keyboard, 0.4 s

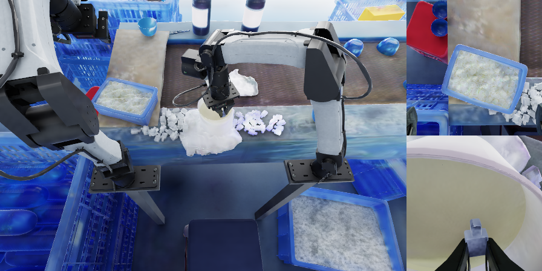R 81 589 433, 18 98 -7, 93 -14 35, 17. L -285 369 496, -3 90 44, 100 0 6, 98. Camera 677, 3 86 50, 100 -3 0

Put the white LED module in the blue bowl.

R> d5 r62 w16 i3 e4 j5 x6
